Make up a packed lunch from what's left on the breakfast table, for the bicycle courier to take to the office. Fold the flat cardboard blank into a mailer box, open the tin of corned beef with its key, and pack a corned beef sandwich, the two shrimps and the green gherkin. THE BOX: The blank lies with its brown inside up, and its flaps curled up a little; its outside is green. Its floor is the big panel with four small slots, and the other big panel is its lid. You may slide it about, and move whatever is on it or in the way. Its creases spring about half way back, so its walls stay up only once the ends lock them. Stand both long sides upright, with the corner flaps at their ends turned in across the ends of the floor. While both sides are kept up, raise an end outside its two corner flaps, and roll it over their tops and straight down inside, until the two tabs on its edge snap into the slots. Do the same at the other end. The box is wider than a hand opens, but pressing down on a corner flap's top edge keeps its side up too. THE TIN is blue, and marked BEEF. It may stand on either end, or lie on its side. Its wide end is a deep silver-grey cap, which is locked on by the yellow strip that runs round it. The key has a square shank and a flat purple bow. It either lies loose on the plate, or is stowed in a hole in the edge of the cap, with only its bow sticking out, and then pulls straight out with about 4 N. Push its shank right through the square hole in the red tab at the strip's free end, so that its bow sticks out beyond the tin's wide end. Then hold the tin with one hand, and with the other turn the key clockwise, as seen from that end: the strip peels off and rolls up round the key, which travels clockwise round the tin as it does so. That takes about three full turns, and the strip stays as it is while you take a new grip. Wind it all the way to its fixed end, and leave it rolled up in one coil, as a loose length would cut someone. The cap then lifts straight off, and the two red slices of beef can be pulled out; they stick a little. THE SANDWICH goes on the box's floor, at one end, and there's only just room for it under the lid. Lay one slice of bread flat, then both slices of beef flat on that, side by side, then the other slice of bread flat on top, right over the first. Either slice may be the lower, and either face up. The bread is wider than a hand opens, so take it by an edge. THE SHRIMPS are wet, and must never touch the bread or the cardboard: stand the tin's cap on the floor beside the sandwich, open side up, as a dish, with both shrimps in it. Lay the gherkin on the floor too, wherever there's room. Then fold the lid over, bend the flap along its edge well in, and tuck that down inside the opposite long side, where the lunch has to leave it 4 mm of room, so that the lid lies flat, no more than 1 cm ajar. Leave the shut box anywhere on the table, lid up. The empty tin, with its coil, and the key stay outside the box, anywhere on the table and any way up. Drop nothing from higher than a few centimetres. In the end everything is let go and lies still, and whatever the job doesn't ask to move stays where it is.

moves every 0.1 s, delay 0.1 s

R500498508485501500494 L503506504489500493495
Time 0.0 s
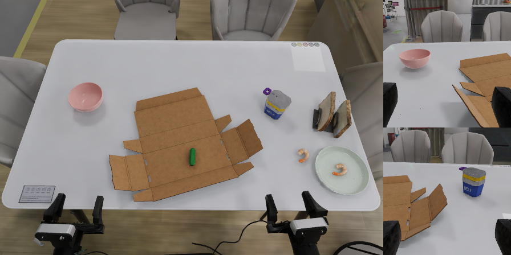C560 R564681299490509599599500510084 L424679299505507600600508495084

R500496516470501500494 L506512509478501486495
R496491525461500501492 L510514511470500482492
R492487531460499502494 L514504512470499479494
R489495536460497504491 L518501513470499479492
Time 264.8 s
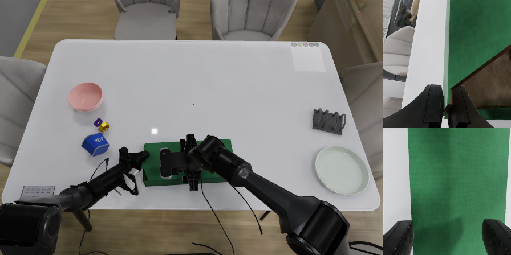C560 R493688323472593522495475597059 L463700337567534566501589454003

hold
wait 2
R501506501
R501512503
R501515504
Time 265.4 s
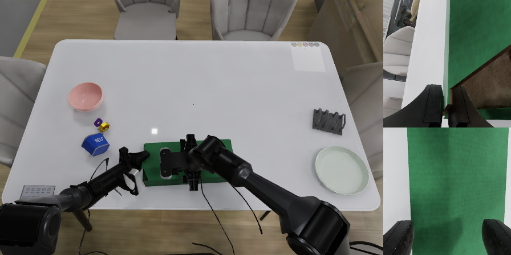C560 R493688323471593523495474597059 L463700337567534566501589454003

R500516505
R499517505497500499500
R499518506496500499500
R499520509495500499500
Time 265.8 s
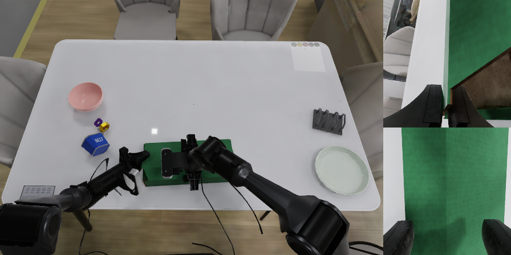C560 R494691325471593523494474596059 L463700337567534566501589454003

R499520511494501498500
R499518512494501499500
R500515512494501499500
R500513512495501499500
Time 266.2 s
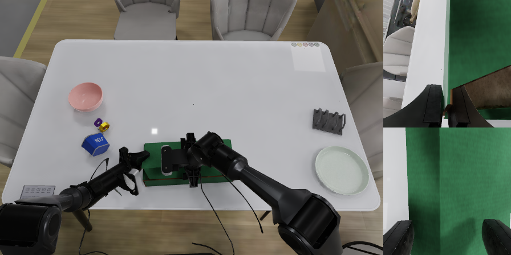C560 R493694327472594519494479598059 L463700337567534566501589454003

R500511512496501499500
R500509513
R500508514
R500507513
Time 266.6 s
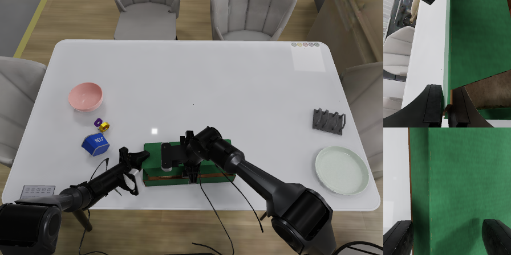C560 R493696329473595515494483598059 L463700337567534566501589454003

R500506511
R500506509
R500505509
R501505509
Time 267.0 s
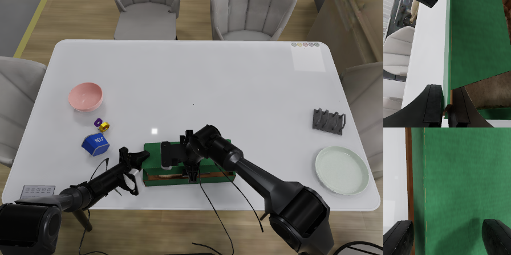C560 R493696330473595514494484598059 L463700337567534566501589454003

R500505508
R500504506
R500503505
R500503504
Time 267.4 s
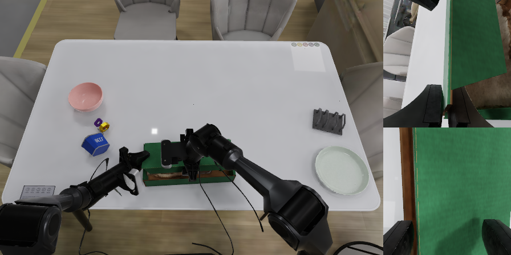C560 R493697331473595514494484599059 L463700337567534566501589454003

R501502503
hold
hold
hold
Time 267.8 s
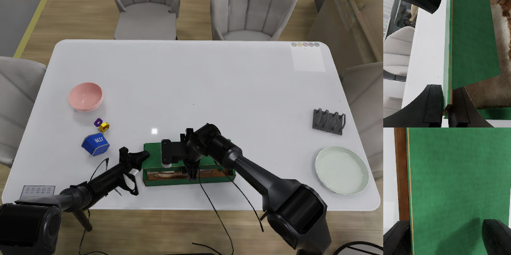C560 R493698332473595514495484599059 L463700337567534566501589454003

R500503498 L500503498503500500498
R501505496502500500500 L500505497506500500498
R501507495 L500507497506500500498
R500506494503499500500 L500509497504501500498
R500502494 L501508497
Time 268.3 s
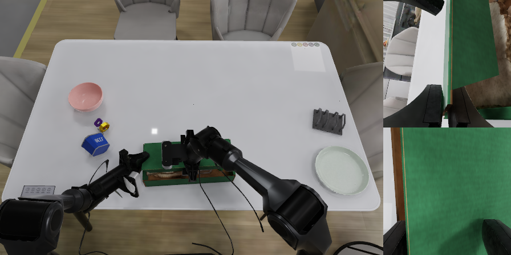C560 R493700332472595516495482598059 L463700337566531568501591459003

R500503493502500500500 L501509497
R501503493502500499500 L500512497
R500504492503500499500 L500514497
R500503492 L501513497
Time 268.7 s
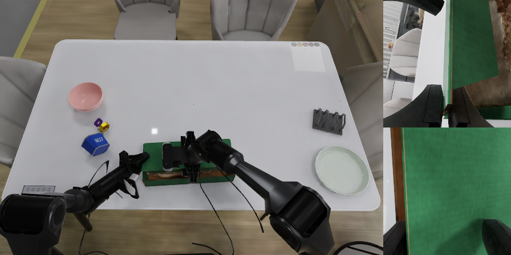C560 R493701332471594520495478597059 L463701337567528569500593462003

R501503492 L501512496496500500498
R501502492 L501512496495500500498
R501502492 L501512496495500500498
R501501492 L501512496495500500498
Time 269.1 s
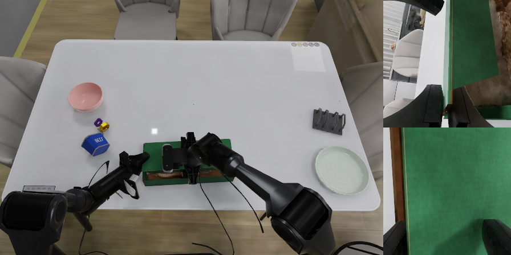C560 R493701332470593522495476597059 L463701337567527569500593464003

R501501492 L501512496495500500498
R501501492 L501511496495500500498
R501501493 L501511497495500500498
R501501493 L500510497495500500498
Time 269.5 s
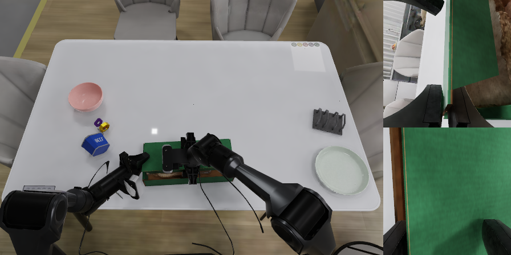C560 R493701332471593523495475597059 L463701337567527570500593464003

R501501494 L500510497495500500498
R502501494 L500510497495500500498
R501501495 L500509497495500500498
R501501495 L500509497495499500498
R501501496 L499510497495499500498
R500500497 L500510497495499500498
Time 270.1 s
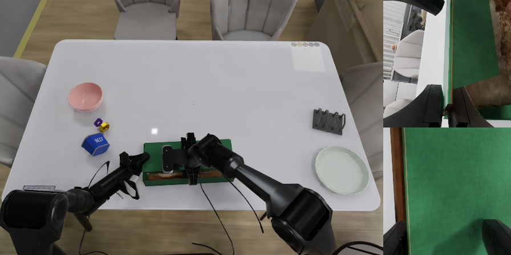C560 R493701331471593523495475597059 L463701336567526569500593464003

R499500497 L499510497495500500498
R499500498 L499509498495499500498
R499500498 L499509498495499500498
L499510498495499500498
L499510498495499500498
L498509498495499500509
L499509498494499500500
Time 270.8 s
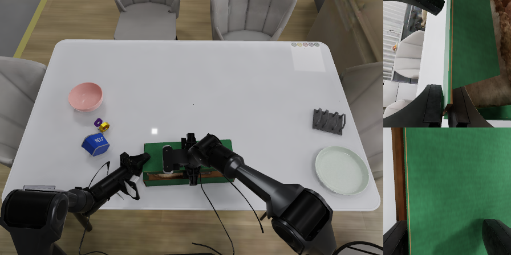C560 R493701331472593522495475597060 L464701336567526569500594465003

L498509498494499500500
R499500502 L498507500495499500500
R499499503 L498506500496499500500
R499499503 L498506500496499500500
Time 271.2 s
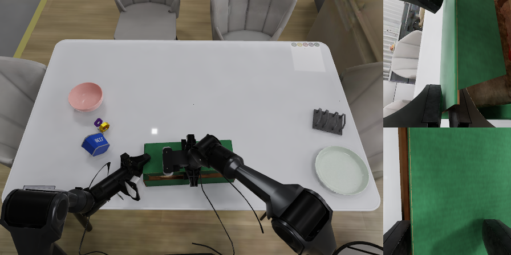C560 R494702330473594521494477597060 L464702336567527569500593463004

R499499503 L498506500496499500500
R499499503 L498506500496499500500
R499499503 L498506500496499500500
R499499503 L498506500496499500500
R499499503 L498506500496499500500
R499499503 L498506500496499500514
R499499502 L498506500496499500500
R499499502 L498505501497499500496
R499499502 L496508500496499501492
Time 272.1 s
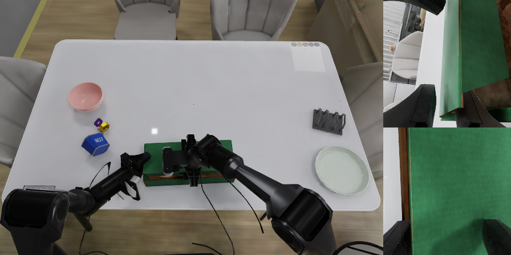C560 R494702330473594521494477597060 L464702336568527568501593463012

R499499502 L496505501497499501500
R498499502 L496503501
R498498502 L496503501
R499499502 L496503501
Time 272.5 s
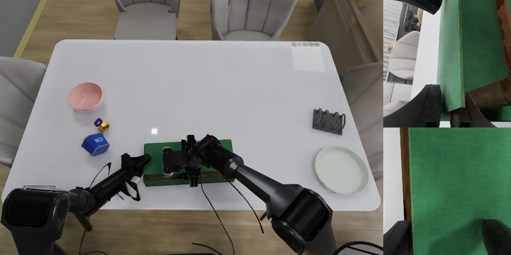C560 R494702329473594520494477597059 L464703335568528568500592462005

R499499502 L496503501
R499499502 L496503501
R498499502 L496503501
R499499502 L496503501
R499499502 L496503501
R499499502 L496503501
R499499502 L496503501
R499499502 L496503501
R499499501 L496503501
R499499501 L496503501
R499499501 L496503501
L496503501
R499499501 L496503501
R499500501497500500500 L496503501
R499502500493500500500 L496503501
R500503499490500500500 L496503501
R502504498488500499500 L497503501
R502504496490500499500 L498503501
R503505495493500498500 L498503500
